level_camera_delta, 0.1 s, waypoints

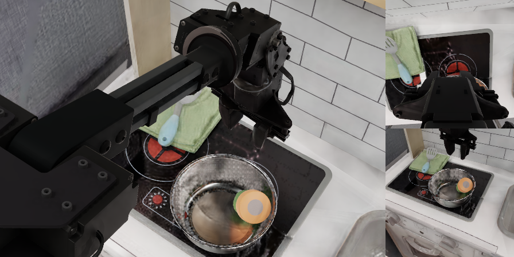R 61 487 359, 5 100 9, 75 2 -66, 30. Camera 582, 0 81 59, 100 0 0

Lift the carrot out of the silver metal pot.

R500500470505519501516
